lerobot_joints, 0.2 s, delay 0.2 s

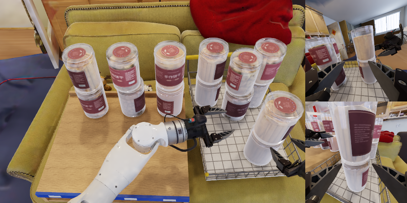R joints -124 -50 124 -96 39 4 45, 440 -405 209, 90 38 -23, 39 -92 0, 87. L joints 57 -82 -50 -69 -15 -5 -42, 514 -217 261, 24 -97 -6, -95 -22 -23, 67. Camera 4 -1 966, 65 4 -76, 1 -100 -4
{"right_j1.pos": -124.4, "right_j2.pos": -50.4, "right_j3.pos": 124.1, "right_j4.pos": -96.1, "right_j5.pos": 39.4, "right_j6.pos": 4.3, "right_j7.pos": 44.6, "right_grip.pos": 100, "left_j1.pos": 56.5, "left_j2.pos": -82.1, "left_j3.pos": -49.6, "left_j4.pos": -69.3, "left_j5.pos": -15.1, "left_j6.pos": -4.6, "left_j7.pos": -42.3, "left_grip.pos": 76}

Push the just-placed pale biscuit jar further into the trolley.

{"right_j1.pos": -128.0, "right_j2.pos": -60.9, "right_j3.pos": 117.3, "right_j4.pos": -115.0, "right_j5.pos": 31.4, "right_j6.pos": 21.4, "right_j7.pos": 16.8, "right_grip.pos": 100, "left_j1.pos": 63.0, "left_j2.pos": -73.3, "left_j3.pos": -53.2, "left_j4.pos": -80.1, "left_j5.pos": -6.8, "left_j6.pos": -5.8, "left_j7.pos": -37.9, "left_grip.pos": 39}
